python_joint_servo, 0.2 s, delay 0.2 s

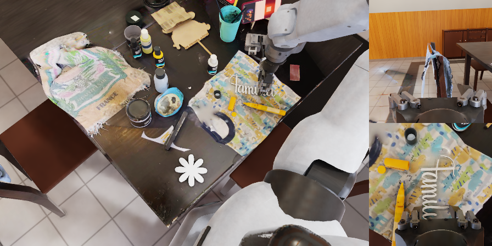R joints -61 -44 -26 116 80 -21 -30, 172 -534 15, 0 1 -100, 42 -91 -1, 55. L joints 78 -44 -52 -121 -50 34 6, 538 329 180, 93 -27 -25, -28 -96 0, 90. Camera 137 9 876, 20 -32 -93, -85 -52 0
right.servo_j([-1.071, -0.776, -0.458, 2.016, 1.402, -0.364, -0.515])
right.gripper.move(0.055)
left.servo_j([1.356, -0.763, -0.911, -2.113, -0.868, 0.590, 0.111])
left.gripper.move(0.090)

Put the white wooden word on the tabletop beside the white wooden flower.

right.servo_j([-1.041, -0.850, -0.460, 2.028, 1.407, -0.361, -0.584])
right.gripper.move(0.043)
